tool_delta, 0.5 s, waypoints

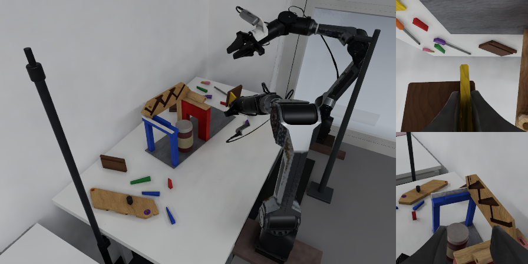R 126 401 937, -85 33 -41, -46 -10 88, 33. L 138 603 908, -34 54 77, -84 20 -51, 7. Camera 775, 0 63 78, 100 0 0

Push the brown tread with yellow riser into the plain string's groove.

R589473483500504427499 L331553407533460481493
